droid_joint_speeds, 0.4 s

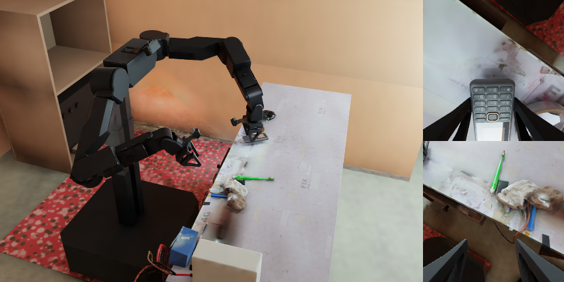R joints -8 48 17 -125 -49 -8 63, 379 -231 119, 62 35 -70, 49 -87 -1, 59. L joints 86 -18 -112 67 -9 -66 19, 505 124 31, -7 -6 -100, -58 82 -1, 50. Camera 900 -1533 1167, -28 78 -56, 94 33 0

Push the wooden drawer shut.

[0.00, 0.00, 0.00, 0.00, 0.00, 0.00, 0.00, 0.40, -0.01, 0.03, 0.00, -0.05, -0.02, 0.01, 0.03, 0.92]
